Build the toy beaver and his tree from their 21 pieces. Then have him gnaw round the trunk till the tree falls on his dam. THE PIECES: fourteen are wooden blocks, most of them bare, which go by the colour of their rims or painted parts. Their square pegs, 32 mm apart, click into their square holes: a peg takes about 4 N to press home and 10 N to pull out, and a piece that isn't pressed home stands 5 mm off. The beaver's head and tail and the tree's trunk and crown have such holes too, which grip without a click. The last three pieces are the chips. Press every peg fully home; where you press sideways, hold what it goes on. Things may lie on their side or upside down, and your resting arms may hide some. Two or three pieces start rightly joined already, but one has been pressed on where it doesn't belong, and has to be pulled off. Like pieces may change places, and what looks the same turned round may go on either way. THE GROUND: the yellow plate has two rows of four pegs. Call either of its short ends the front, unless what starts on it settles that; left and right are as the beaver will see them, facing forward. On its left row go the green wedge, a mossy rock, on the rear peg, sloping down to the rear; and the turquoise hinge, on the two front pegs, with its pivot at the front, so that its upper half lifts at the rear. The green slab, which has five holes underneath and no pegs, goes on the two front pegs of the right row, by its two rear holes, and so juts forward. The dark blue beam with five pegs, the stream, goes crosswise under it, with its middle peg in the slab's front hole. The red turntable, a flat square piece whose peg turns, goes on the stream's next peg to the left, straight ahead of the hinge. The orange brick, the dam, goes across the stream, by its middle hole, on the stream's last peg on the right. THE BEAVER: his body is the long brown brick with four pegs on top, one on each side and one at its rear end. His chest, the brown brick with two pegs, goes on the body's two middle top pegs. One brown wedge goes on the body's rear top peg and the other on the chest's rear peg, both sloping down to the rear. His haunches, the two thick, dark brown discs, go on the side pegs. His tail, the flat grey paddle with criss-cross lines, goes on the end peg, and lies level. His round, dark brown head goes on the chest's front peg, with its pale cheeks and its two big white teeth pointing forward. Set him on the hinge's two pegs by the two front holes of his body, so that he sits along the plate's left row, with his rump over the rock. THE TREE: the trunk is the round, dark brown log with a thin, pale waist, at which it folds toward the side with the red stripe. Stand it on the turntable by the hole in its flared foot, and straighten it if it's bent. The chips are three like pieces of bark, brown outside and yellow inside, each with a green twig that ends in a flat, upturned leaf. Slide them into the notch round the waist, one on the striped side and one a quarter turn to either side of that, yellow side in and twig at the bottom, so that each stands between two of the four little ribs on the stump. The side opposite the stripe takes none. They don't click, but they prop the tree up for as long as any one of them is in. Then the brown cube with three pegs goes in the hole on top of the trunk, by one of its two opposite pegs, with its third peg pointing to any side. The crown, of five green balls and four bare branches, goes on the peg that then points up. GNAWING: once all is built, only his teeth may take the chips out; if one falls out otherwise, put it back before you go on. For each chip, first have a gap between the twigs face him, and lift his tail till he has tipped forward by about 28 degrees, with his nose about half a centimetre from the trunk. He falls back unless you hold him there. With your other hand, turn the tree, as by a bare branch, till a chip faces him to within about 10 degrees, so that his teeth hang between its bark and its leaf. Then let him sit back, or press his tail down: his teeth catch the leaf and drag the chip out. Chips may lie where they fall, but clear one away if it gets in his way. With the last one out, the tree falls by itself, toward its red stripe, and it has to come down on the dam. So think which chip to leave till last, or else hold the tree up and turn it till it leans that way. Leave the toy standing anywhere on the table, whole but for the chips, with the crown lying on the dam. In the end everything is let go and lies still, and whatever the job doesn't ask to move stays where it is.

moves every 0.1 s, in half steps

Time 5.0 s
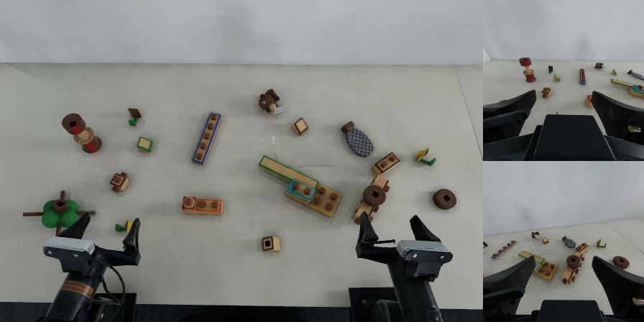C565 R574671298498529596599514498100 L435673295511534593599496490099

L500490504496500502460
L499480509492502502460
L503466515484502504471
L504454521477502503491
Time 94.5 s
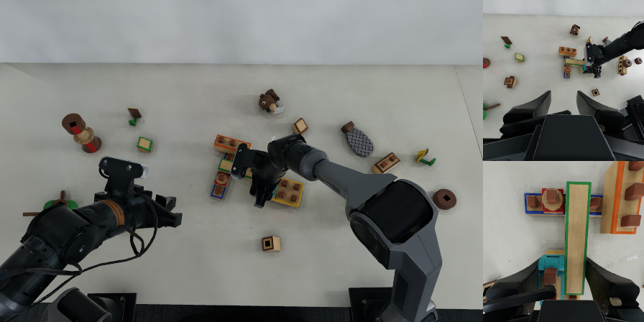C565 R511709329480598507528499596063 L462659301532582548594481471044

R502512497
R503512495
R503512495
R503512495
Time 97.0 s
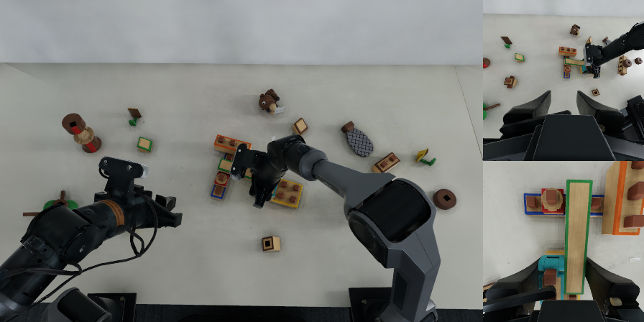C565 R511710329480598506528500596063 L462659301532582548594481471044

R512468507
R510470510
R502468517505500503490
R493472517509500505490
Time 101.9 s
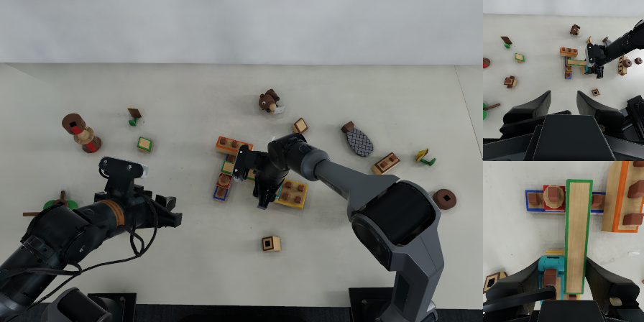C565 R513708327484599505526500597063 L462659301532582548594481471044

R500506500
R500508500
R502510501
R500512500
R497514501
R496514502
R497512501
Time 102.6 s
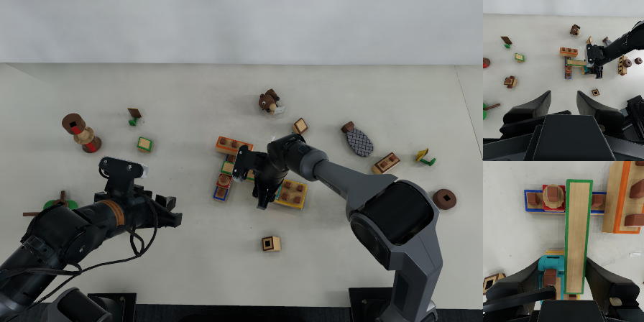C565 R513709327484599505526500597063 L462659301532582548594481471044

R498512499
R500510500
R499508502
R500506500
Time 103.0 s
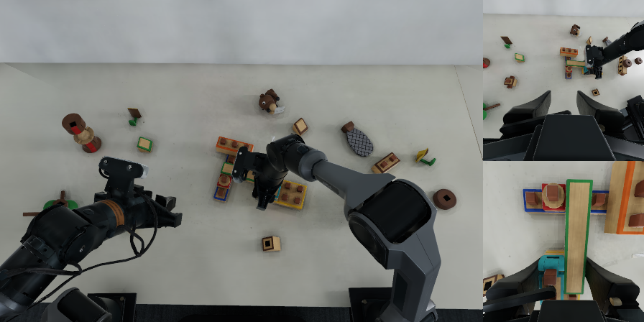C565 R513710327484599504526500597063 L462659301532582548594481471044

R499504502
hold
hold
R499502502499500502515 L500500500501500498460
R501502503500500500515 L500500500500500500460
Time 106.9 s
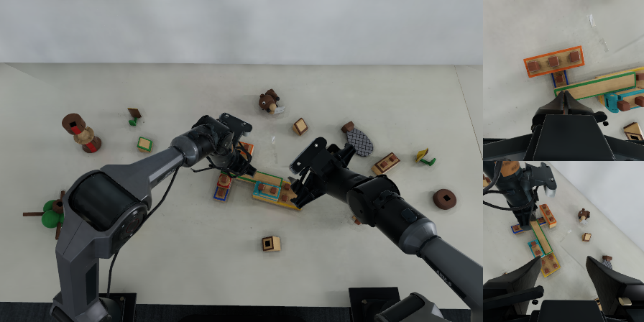C565 R534675326469576557570478568077 L492704338509599515587499451000

L494516494498498503500
L492518491495498504500
L491522488494498503500
L490526485493498505500
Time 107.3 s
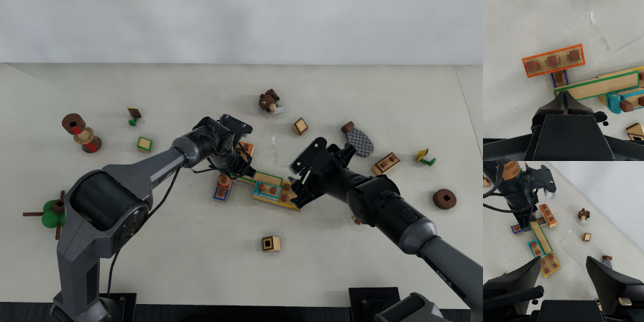C565 R534675326469576557570478568077 L491705338509599515587500450000

L487530483493498505500
L487528483493498505500
L488526484493498505500
L493512492495498504500
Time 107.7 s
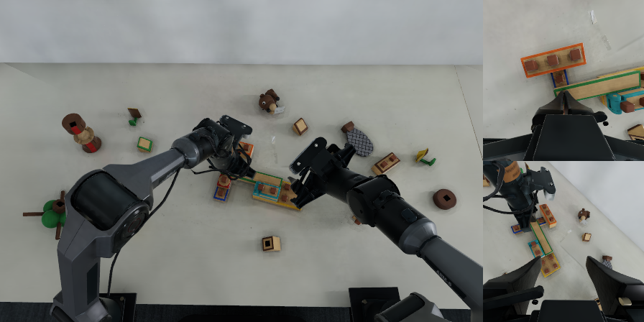C565 R534675326469576557570478568077 L491706338509598515587500450000

L500500500497498501500
hold
hold
hold
L497502498
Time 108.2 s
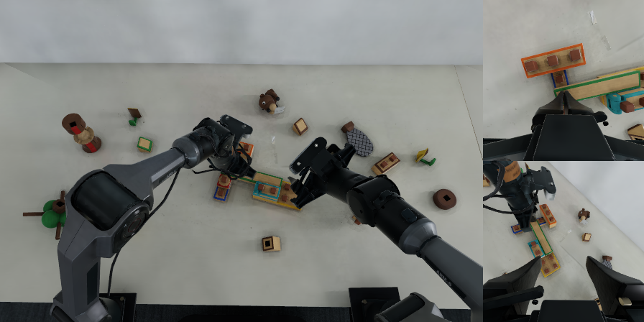C565 R534675326469576557570478568077 L491706338509599515587500450000

L497504498
L497504498
L498504499
L498504499
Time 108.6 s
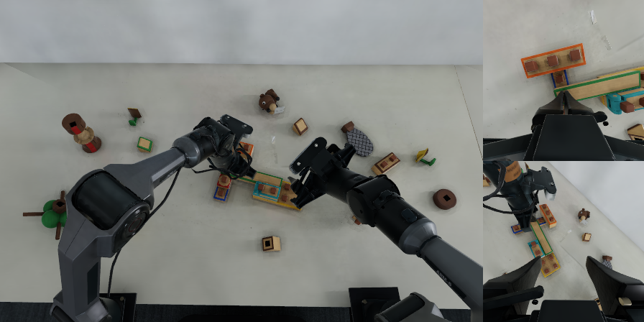C565 R534675326469576557570478568077 L491706338508599514587500450000

hold
hold
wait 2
R498484496502498501500 L497480501501498498540
R497468494 L497460501501498498540
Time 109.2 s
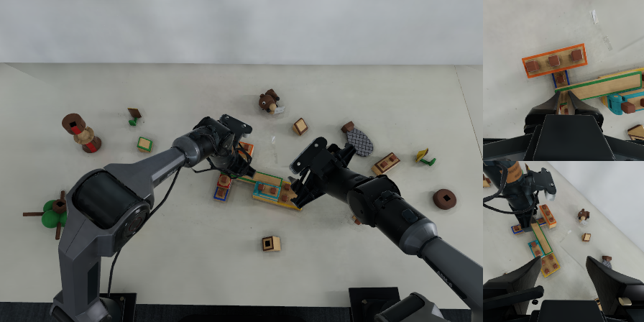C565 R534674326468576557570478568077 L491706338508599514587500451021

R497436485503496502500 L480440514501476498540
R499412478505496503500 L465422528501454498524
R503384463509494505500 L442424549502424497510
R509368448509494505500 L419432564505402496500
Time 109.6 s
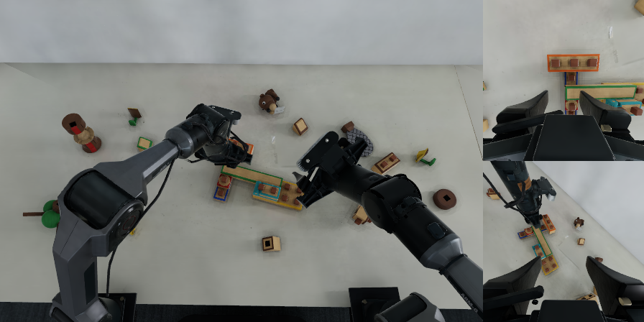C565 R535659323466572561570477567077 L485699342504599512598499478055

R519364430509494505500 L404450567506390497500
R526366418509494505500 L399462564506386497500
R532382412507494504500 L395472557507386500500
R535398412505494503500 L394480552507386500500
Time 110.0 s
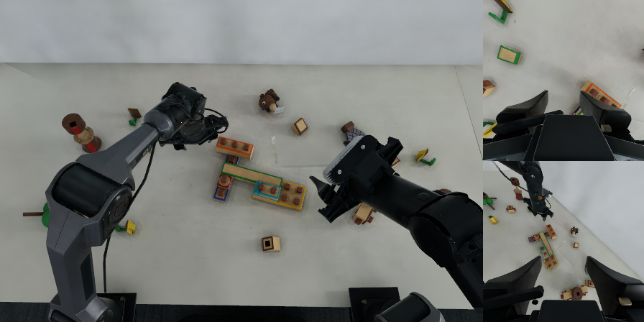C565 R540637311461566565569475567077 L469695352494599513591499542055

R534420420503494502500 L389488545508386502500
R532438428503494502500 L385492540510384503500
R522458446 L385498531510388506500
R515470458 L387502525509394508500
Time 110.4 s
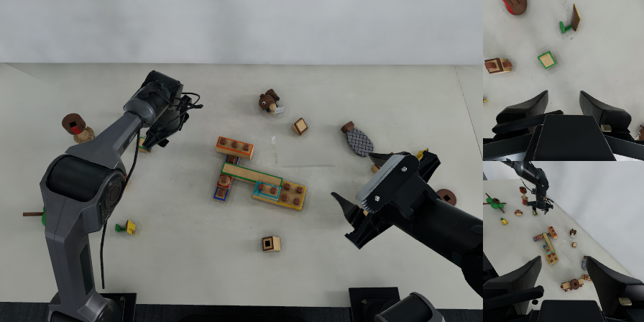C565 R545627301459563566568473568077 L450697357484598508547500588055

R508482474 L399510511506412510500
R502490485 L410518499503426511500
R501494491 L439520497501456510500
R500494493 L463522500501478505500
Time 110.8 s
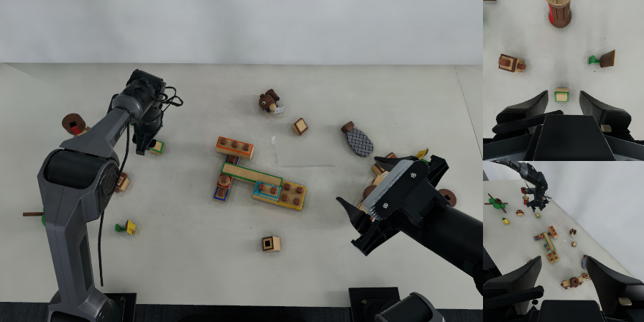C565 R546626299459563566568473568077 L436702357476597500509502600055

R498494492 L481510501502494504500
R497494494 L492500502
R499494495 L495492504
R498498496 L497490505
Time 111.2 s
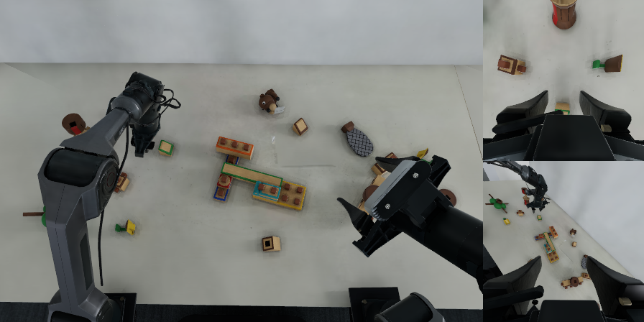C565 R546625298459563566568474568077 L435704356476597499507503600055

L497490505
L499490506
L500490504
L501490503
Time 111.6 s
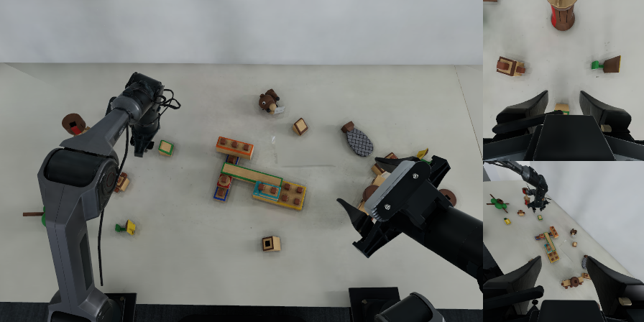C565 R546625298458563565568474569077 L435704357475597500508502600055

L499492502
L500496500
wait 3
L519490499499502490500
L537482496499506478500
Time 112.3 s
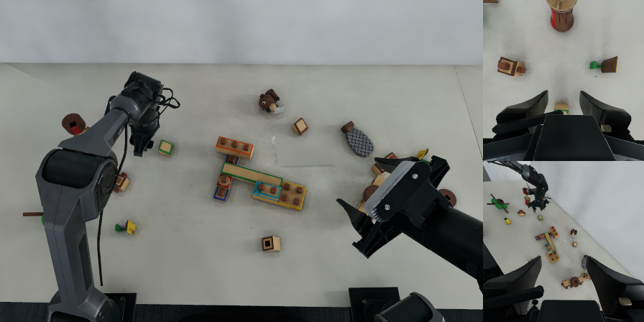C565 R546625298458563565568474569077 L435703357477597501508501600055

L562470492498512464500
L582462490496516451500
L564484489494514462500
L538506490494508478500
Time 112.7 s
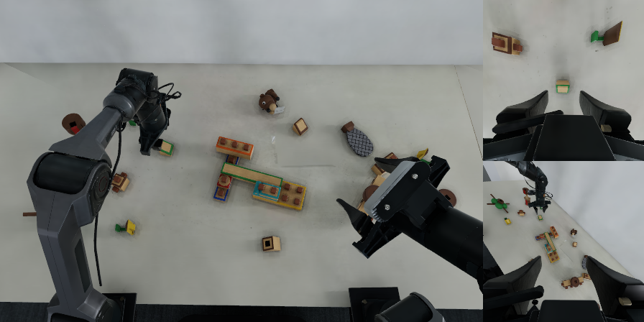C565 R546625298458563565568474569077 L446699355497600501515500599055

L515512495496504491500
L506510497
L504508498
L502508497
L502508497
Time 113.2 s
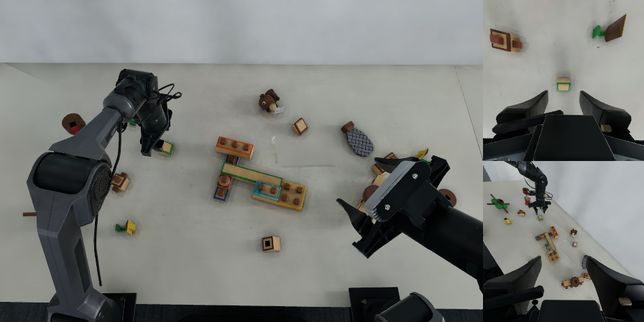C565 R546625298458563565568474569077 L447699355499600500515500599055

L502508497
L502508497
L501506498
L501506498
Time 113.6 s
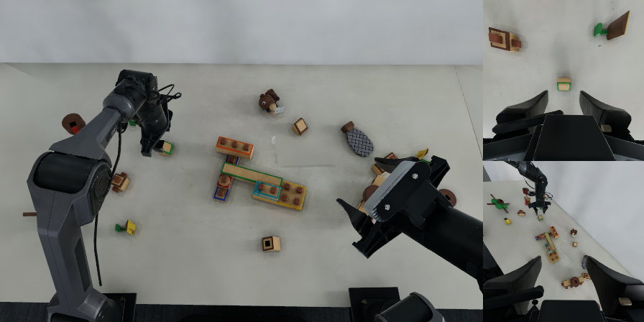C565 R546625298458563565568474569077 L447700355500600499516501599055

hold
hold
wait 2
L499512502
L499524502
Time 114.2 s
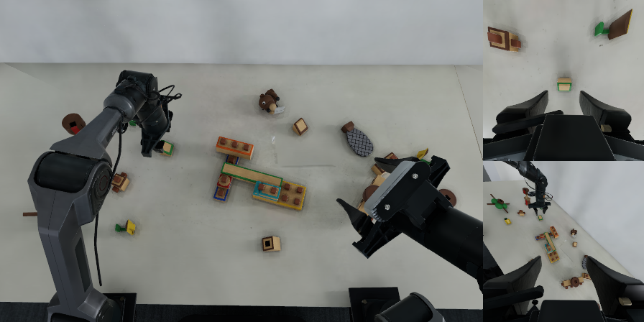C565 R546625298458563565568474569077 L447701354500600498516502599055

L499536502
L501542503
L501538503
L501534503
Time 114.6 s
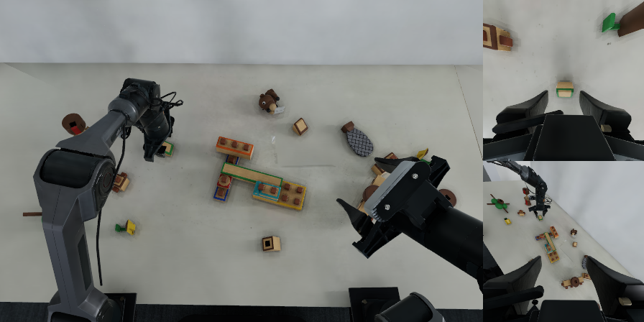C565 R546625298458563565568474569077 L447708354500600498516502599055

L501526503
L501520503
L501512503
L501506503
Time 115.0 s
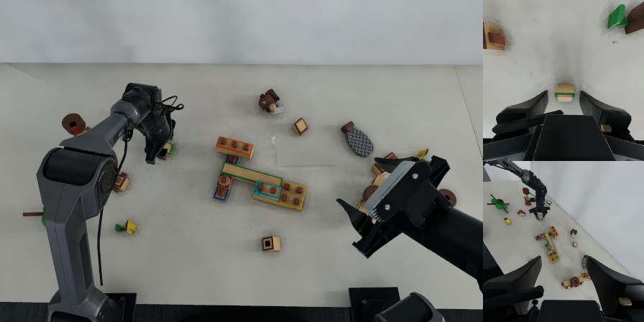C565 R546625298458563565568474569077 L447711354500600498516502599055

hold
hold
L502500501503500499460
L502500501501500498460
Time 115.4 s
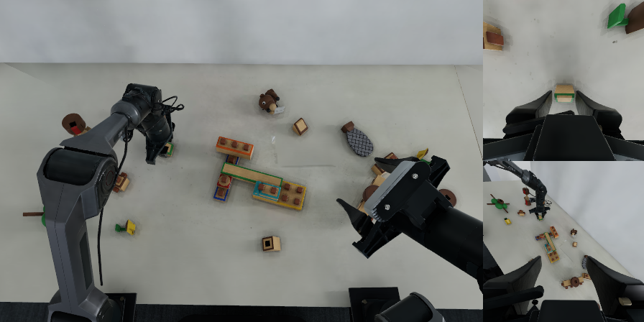C565 R546625298458563565568474569077 L447711354500600498516502599035

L502498501500500500460
L502498501500500500470
L502498501500500500470
L501498503502500501470
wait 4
L500482500
L500466500
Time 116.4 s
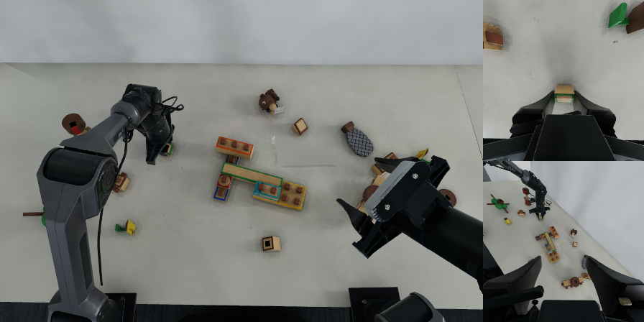C565 R546625298458563565568474569077 L447711354500600498516502599031

L519446488500506500490
L540428475501514498490
L577438443500530500490
L603456416500542500490
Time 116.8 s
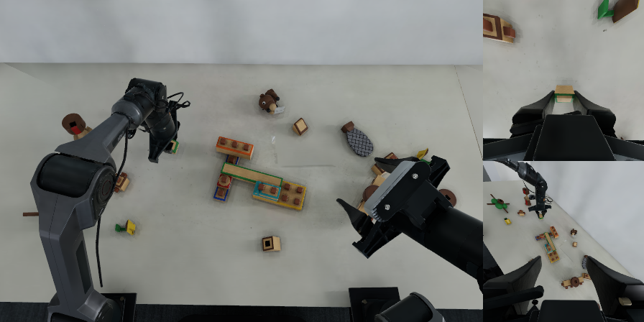C565 R546625298458563565568474569077 L455702350501600500524500597031

L607488395499548502490
L599510393499548502490
L563538430500534500490
L533558466503520499490
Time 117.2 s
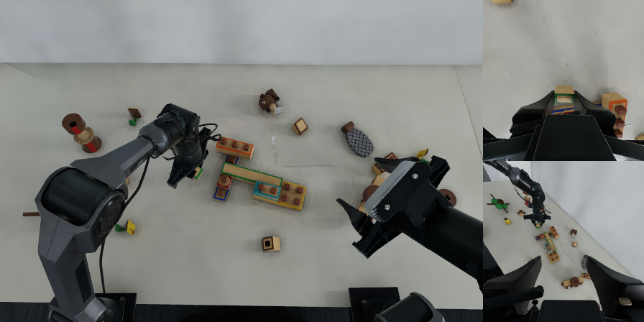C565 R546625298458563565568474569077 L470704334500600498546502589031

L510556490503510499490
L502552497
L499532497
L499518497
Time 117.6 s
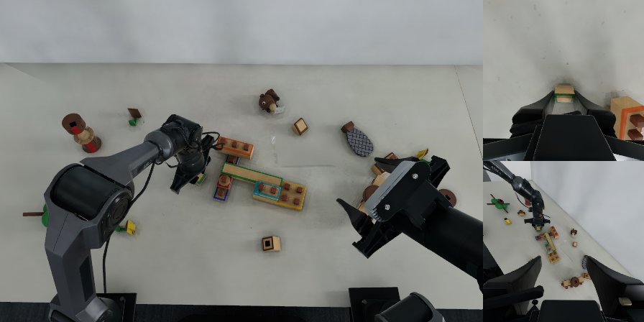C565 R546625298458563565568474569077 L470710334500600499548501588031

L499508495
L499506495
L499506495
L499506495
L499506495
L499504497
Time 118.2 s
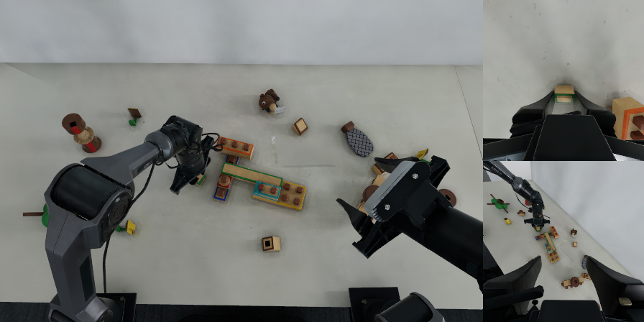C565 R546625298458563565568474569077 L470711334500600499548501588031

hold
hold
hold
R500500500500500500478 L500500500500500500515
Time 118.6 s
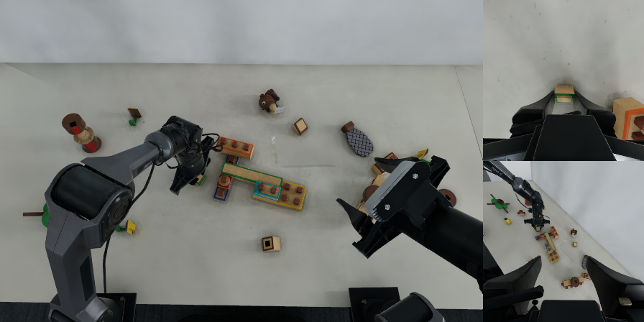C565 R546625298458563565568474569072 L470711334500600499549501587031

R500500500500500500478 L500500500500500500515
R500500500500500500489 L500500500500500500512
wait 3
L500480500
L500462500
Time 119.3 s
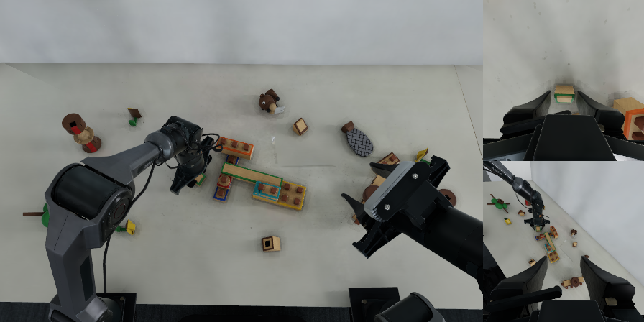C565 R546625298458563565568474569056 L470711334500600499549501587044

R486502513497498501500 L503422499504506498500
R470506524496496500500 L504384500509512496500
R439516546491490499500 L511346493521530491500
R416524565487488499500 L514326483532546488500
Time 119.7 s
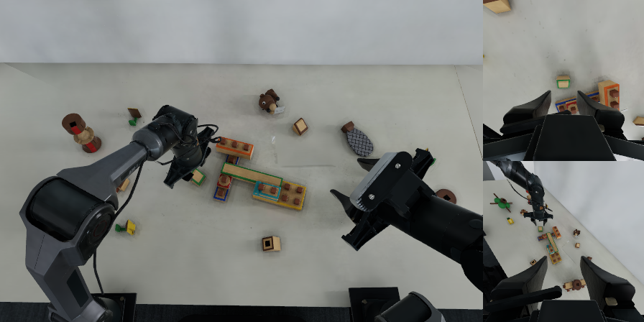C565 R540627302457566561565476572056 L471694333504600506557493582044

R390540582484486500500 L511318469539560488500
R373554588482486499500 L505322455542568492500
R363572585481486501500 L495330437547572495500
R365582579481486501500 L490336425550572497500
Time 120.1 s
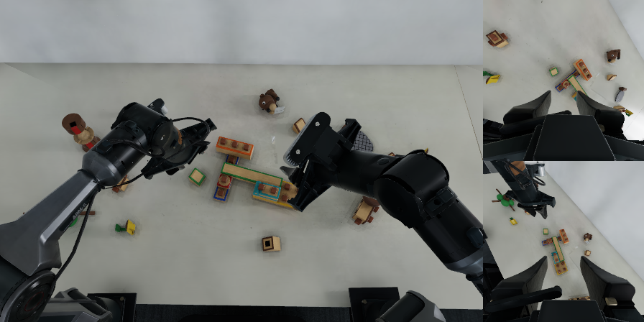C565 R520638316455575549558483580056 L473664326516595527581472551044

R368596569483488502500 L481344413557574501500
R370600561484488500500 L476350405561574503500
R375612553484490500500 L466366399563572506500
R379620546485490498500 L460378396566568510500
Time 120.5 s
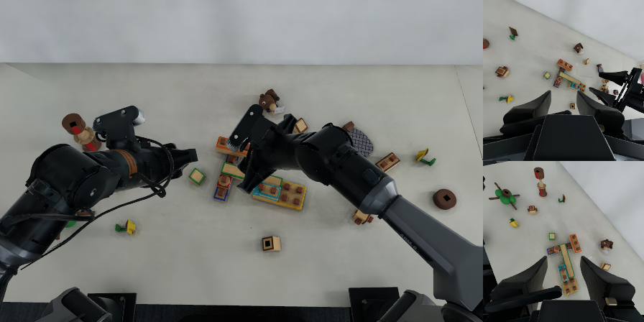C565 R502655325454580538553491584056 L470642313530584546592462508044

R387630536487492499500 L462404406559558511500
R393636529488492497500 L463424416552548509500
R405638521489494498500 L471448437540534507500
R415636516490496497500 L480466451529524505500
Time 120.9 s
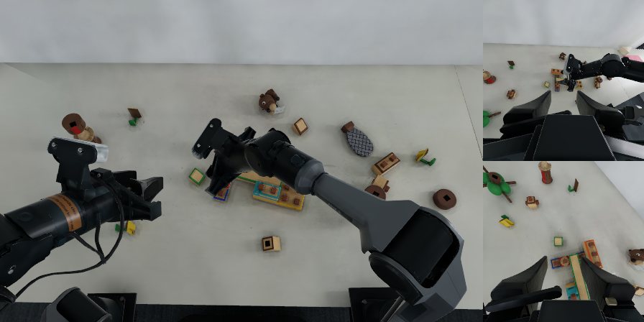C565 R484682329455585527549498587056 L463627298543567560590472467044

R430616513492496498500 L488482472515512502500
R443598511 L495490485506506501500
R456568512 L497496494
R467546513 L499498495
